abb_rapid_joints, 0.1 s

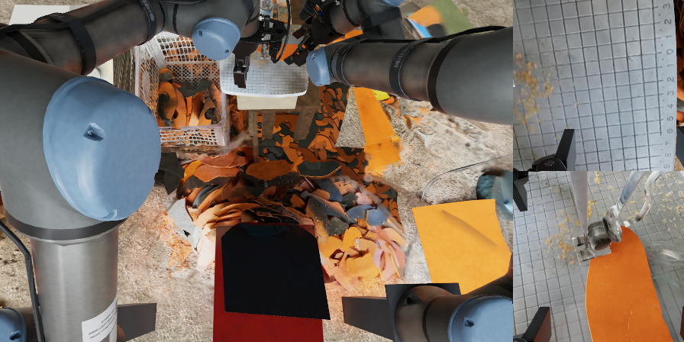R joints -69 -132 -94 -18 118 -45, 702 -126 29, 19 57 -80, 95 -31 0, 87. L joints -111 -131 -78 -61 90 77, 623 3 25, -1 0 -100, -99 16 1, 68. Camera 74 -9 758, 35 -2 -94, -2 -100 1
T_ROB_R: MoveAbsJ [-69.0,-131.9,-94.2,-18.2,118.2,-45.3], vmax, fine, tool0;
T_ROB_R: g_MoveTo 87.1;
T_ROB_L: MoveAbsJ [-111.1,-131.0,-78.4,-60.7,90.0,77.3], vmax, fine, tool0;
T_ROB_L: g_MoveTo 68.3;

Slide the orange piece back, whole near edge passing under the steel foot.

T_ROB_R: MoveAbsJ [-68.6,-133.0,-93.8,-16.4,117.1,-43.0], vmax, fine, tool0;
T_ROB_R: g_MoveTo 87.3;
T_ROB_L: g_MoveTo 68.1;
